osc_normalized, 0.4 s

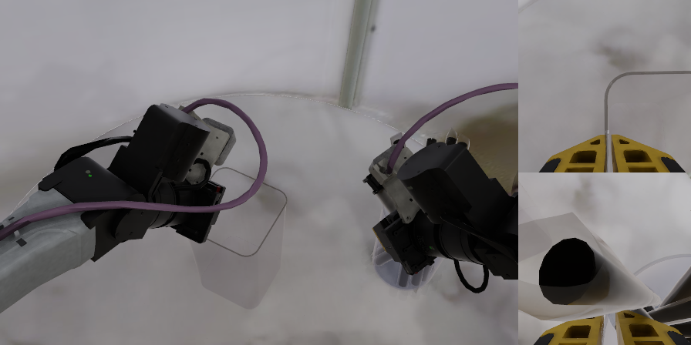R 200 -163 152, 55 27 -79, 50 -86 5, 8. L 264 63 163, 47 -37 -80, -59 -81 3, 2. Camera -183 52 897, 54 -7 -84, -13 -99 0

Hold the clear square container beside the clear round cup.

[-0.002, 0.006, 0.113, 0.001, 0.003, 0.009, 1.00, 0.001, 0.000, 0.120, 0.000, 0.001, 0.000, 1.00]
